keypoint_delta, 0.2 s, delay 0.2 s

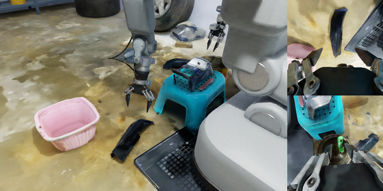R 420 532 1224, -30 92 -27, -66 1 75, 43. L -28 626 747, -11 95 -30, 88 -4 -47, 101. Camera 778, 0 59 81, 100 0 0

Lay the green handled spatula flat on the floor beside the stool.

R497527510500500498494499505 L500500500504500498496500502
